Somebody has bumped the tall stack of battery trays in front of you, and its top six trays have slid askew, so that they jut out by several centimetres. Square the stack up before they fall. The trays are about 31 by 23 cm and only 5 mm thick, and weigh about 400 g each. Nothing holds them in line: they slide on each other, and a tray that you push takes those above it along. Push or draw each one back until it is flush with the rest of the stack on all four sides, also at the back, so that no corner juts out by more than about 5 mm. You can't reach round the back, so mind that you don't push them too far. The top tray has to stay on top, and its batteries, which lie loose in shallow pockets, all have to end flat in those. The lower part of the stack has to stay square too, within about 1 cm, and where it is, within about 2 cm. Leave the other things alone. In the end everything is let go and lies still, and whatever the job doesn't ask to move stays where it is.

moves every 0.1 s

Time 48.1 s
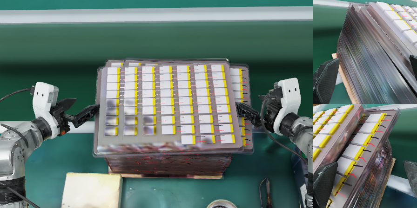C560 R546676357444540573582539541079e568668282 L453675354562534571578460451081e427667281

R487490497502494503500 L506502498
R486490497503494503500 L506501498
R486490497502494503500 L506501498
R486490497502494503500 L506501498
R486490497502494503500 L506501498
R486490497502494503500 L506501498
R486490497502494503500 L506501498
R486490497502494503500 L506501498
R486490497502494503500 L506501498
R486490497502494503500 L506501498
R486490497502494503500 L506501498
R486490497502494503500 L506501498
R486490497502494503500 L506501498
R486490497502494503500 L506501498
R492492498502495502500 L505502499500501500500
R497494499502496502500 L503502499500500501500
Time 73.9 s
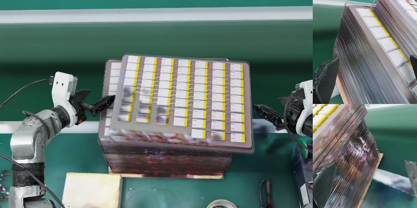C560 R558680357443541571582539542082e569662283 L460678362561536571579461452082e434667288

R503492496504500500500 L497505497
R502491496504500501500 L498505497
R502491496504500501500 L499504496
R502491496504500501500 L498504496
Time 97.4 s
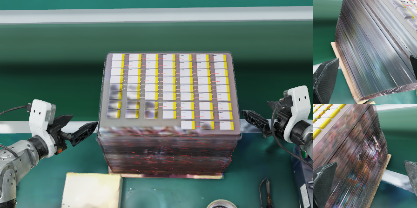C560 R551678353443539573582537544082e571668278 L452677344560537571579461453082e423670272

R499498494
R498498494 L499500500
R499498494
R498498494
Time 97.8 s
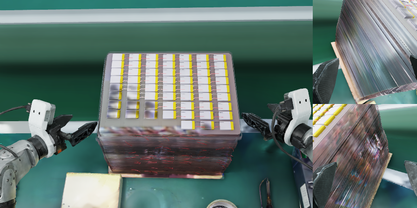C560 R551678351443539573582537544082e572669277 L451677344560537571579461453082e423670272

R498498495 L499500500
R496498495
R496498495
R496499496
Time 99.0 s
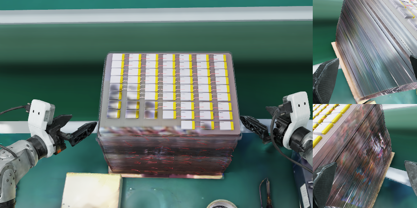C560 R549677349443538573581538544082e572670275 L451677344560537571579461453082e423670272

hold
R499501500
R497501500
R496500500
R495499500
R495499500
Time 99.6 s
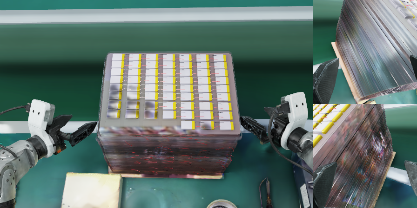C560 R548678349443538573581539544082e572671275 L451677344560537571579461453082e423670272

R495498500
R495498499
R495498499
R494498499
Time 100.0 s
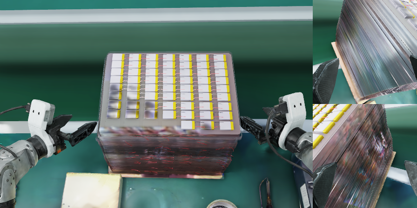C560 R547678349444539573582538543082e572672275 L451677344560537571579461453082e423670272

R492498499
R491497498
R490497498
R489497498
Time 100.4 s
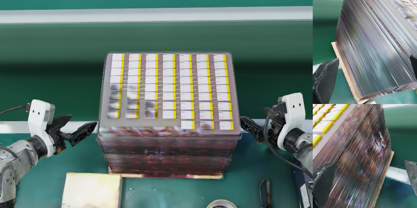C560 R547678349446540574583537541082e571672275 L451677344560537571579461453082e423670272

R487497498501497502500
R486497497501497502500
R485496497501496502500
R485496497501495502500
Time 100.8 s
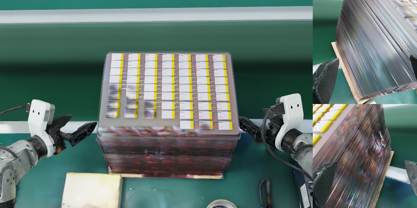C560 R547678349447540575584537539081e571673275 L451677344560537571579461453082e423670272

R485496497501495502500
R486495497501495502500
R486495497501495502500
R489496498501495502500
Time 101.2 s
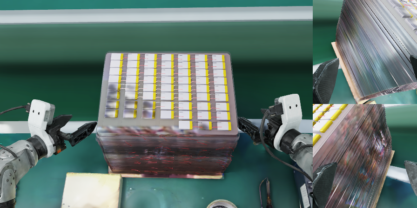C560 R546679349447541575584537539081e571673275 L451677344560537571579461453082e423670272

R491496498501495502500
R493496499501495502500
R496496499501496502500
R496496500502496501500
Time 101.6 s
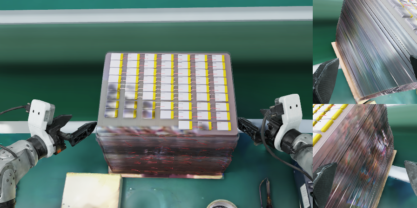C560 R546679349445540574583538541081e571673275 L451677344560537571579461453082e423670272

R496496500502497501500
R496496500
R496496500
R496496500
R496496500
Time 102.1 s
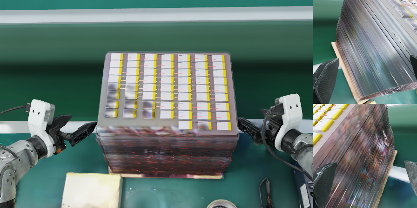C560 R546679349445540573582539542081e571673275 L451677344560537571579461453082e423670272

R496496500
R496497500
R497497500
R497497500
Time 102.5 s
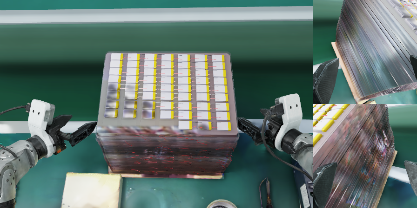C560 R546679349444539573582538542081e571673275 L451677344560537571579461453082e423670272

R497497500
R497497500
R498497500
R498497500
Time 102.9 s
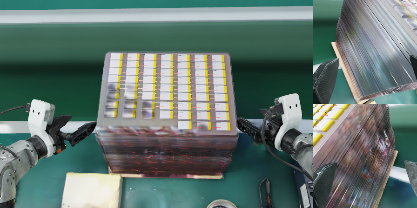C560 R545679349444539573582538543081e571673275 L451677344560537571579461453082e423670272

R498498500
R498498500
R499498500
R499498500
R499498500
R499498500
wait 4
R502499500 L497500500
R506500500 L494500499
R511498498 L488499498
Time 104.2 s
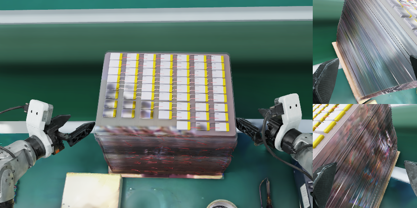C560 R545677348441538572580539545081e571672275 L450677344560537571579461453082e422669271

R518498498 L486498497
R523501498499503498500 L485497497
R526507495497505496500 L487497494
R528509493495507495500 L488497491
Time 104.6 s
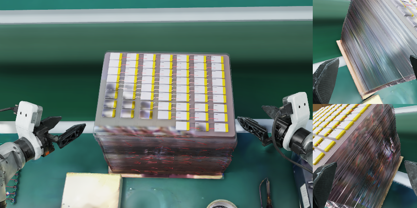C560 R547673347438533571577539550082e573670274 L445676342560538571580461454082e421667269

R528510490495507495500 L489495490
R525509488495506496500 L489492490
R524509488495505497500 L490491489
R521509492495505497500 L494493493
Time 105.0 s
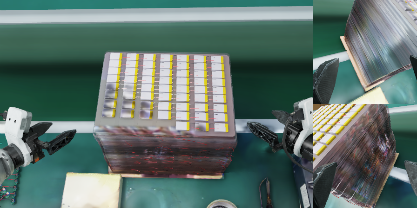C560 R551672343438534571578539549082e575669271 L441676338559539571580461454082e420665266

R520509491495506497500 L496492492
R520510488495506496500 L497492489
R521509485495506496500 L495493485
R520508485496506496500 L496490485
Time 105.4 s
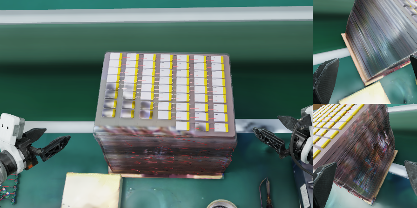C560 R554672339439534571578539549082e577669267 L438675334559539571580461455082e418664261

R519507486496505497500 L496489486503501499500
R519507486496505497500 L497489487503501499500
R520507488495506496500 L497490488
R517509492495506496500 L499491492
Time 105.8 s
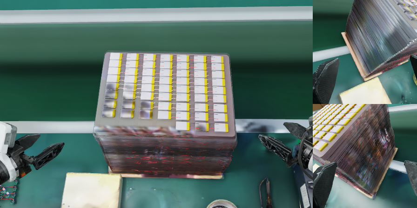C560 R556670334438533571578539549082e578669263 L436673330559537572580461454082e418664257

R516509493495506496500 L500493492
R515511491495506497500 L500495491
R516512490495506497500 L499496490
R515510491495506497500 L499496491
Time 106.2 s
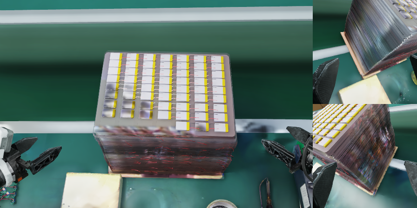C560 R556670331438533572578539549082e579669260 L435672327559537572580462454082e417664255

R515510492495506496500 L499498491
R514511493494506496500 L499498492
R515512493494506496500 L499499493
R515512494495506497500 L499499494
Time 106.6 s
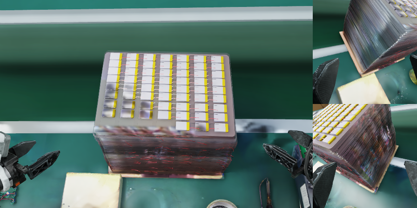C560 R557669329438533572578539549082e579669258 L435671324560536572580462453082e417665253

R515512494495506497500 L498500494
R515511495495506497500 L498500494
R514512495494506497500 L498500494
R514512494494506497500 L499500493
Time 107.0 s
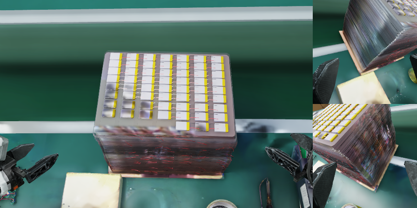C560 R557669327439533572578539549082e579670256 L434671322560536572580462453082e417665252

R514512494494506497500 L498500493
R514512495494506497500 L498500494
R514512495494505497500 L498500494
R514513494494505497500 L498501494
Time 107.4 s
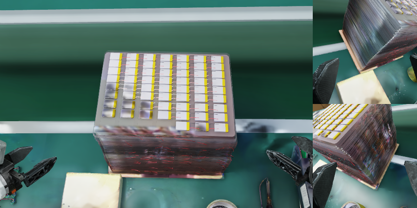C560 R558669325438532571578539550082e580670255 L434670320560536572580462453082e417666251

R514513494494506496500 L498501494
R514512497495506496500 L499501496
R514512499494506497500 L499501497
R514513500494506497500 L499502498
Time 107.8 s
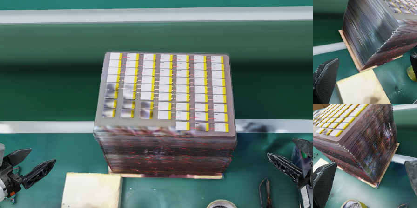C560 R558668324438533571578538550082e580670254 L434670319560536572580462453082e417666250

R514513501494507497500 L499502499
R514513501494507497500 L499502499
R514513500494507497500 L499502499
R511511500495505498500 L499502499
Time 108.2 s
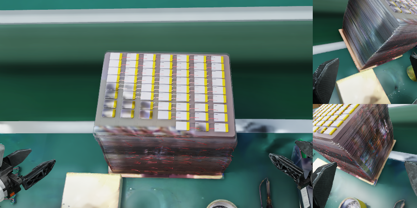C560 R560670323441536572580539546082e580670253 L434670319560536572580462453082e417666250

R508506500497503498500
R505504501
R502503500
R501502500
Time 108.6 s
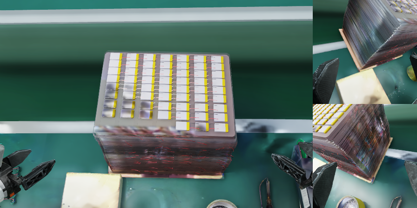C560 R561671324443538573581539544082e580669253 L434670319559536572580461453082e417666250

hold
hold
hold
hold
L502502506
